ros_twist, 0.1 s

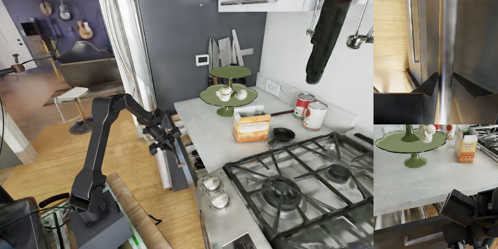R 430 168 -87, 43 -18 -89, 81 -37 46, 11. Camera 46 -485 544, 51 67 -54, 76 -65 -9

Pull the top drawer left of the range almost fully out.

twist: {linear: {x: -0.058, y: 0.023, z: 0.000}, angular: {x: 0.00, y: 0.00, z: 0.00}}
gripper: {position: 0.000}
